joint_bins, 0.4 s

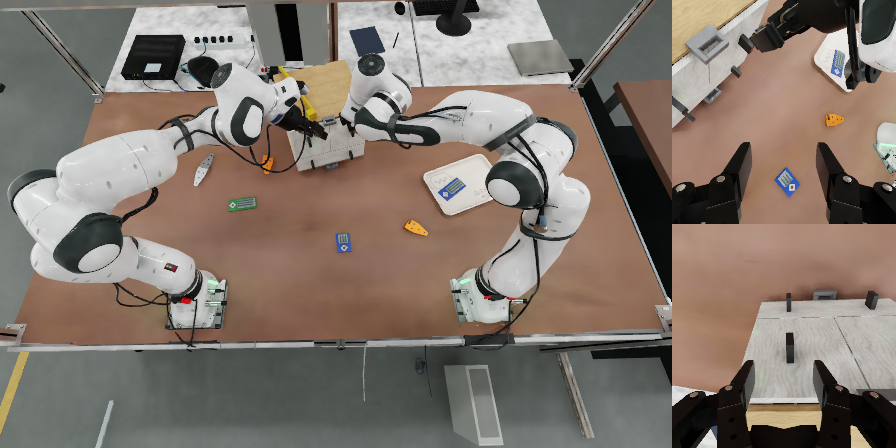R joints 42 15 1 -101 -12 130 -144, 535 -72 285, 30 6 -95, -24 97 -1, 55. L joints -19 -15 -26 -127 -37 142 7, 392 58 400, 18 -56 -81, -54 -74 40, 56. Camera -274 -8 1192, 41 1 -91, -1 -100 -2

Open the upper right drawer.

118 145 137 131 123 141 130 162 155 148 100 143 197 120 34 162
